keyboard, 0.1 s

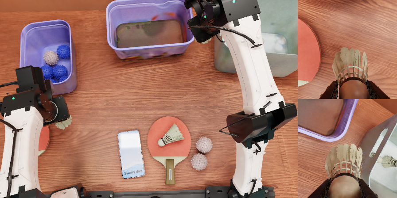R 163 616 448, 7 89 45, 86 -28 42, 24. L -286 762 232, -8 98 20, 95 1 32, 27. Camera 893, 0 94 35, 100 0 0

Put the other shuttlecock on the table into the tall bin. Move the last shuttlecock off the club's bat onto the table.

R> d12 r7 w5 i1 e1 x5 L> d12 f1 w6 e2 x5
